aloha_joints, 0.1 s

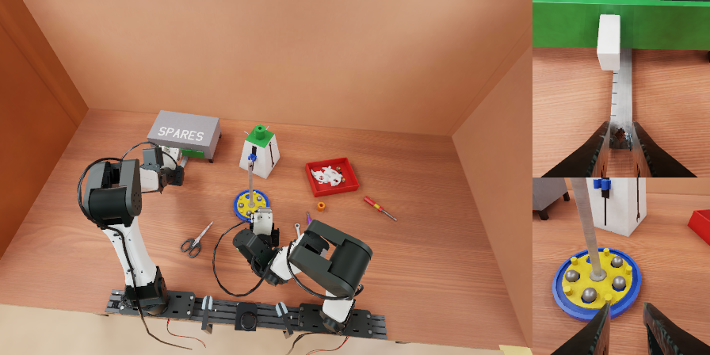R joints 62 100 25 35 50 32, 270 -20 68, 91 7 -41, 8 -100 1, 27. L joints 11 115 53 14 12 12, 456 313 22, 69 -6 -72, -8 -100 1, 17. Camera -132 -47 920, 55 3 -83, 9 -100 2
[0.193, 2.000, 0.925, 0.243, 0.207, 0.212, 0.19, 1.087, 1.752, 0.441, 0.618, 0.869, 0.554, 0.29]

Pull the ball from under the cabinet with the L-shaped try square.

[0.208, 1.963, 0.866, 0.263, 0.203, 0.216, 0.03, 1.087, 1.752, 0.441, 0.618, 0.869, 0.554, 0.29]
